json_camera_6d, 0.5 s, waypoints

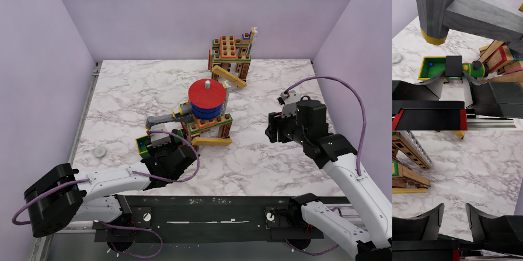R 277 -5 771, -20 -33 92, 96 -23 12, 58. L -132 43 826, -31 -65 70, 94 -31 13, 45. Camera 848, 0 -48 -88
{"right": {"position": [0.277, -0.005, 0.771], "rotation": [-0.175, -0.915, -0.363, 0.965, -0.233, 0.123], "gripper": 0.058}, "left": {"position": [-0.132, 0.043, 0.826], "rotation": [-0.134, -0.695, -0.707, 0.942, -0.311, 0.128], "gripper": 0.045}}

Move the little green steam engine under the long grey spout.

{"right": {"position": [0.277, -0.005, 0.771], "rotation": [-0.176, -0.915, -0.362, 0.964, -0.234, 0.123], "gripper": 0.059}, "left": {"position": [-0.172, 0.057, 0.823], "rotation": [-0.086, -0.713, -0.696, 0.943, -0.283, 0.174], "gripper": 0.000}}
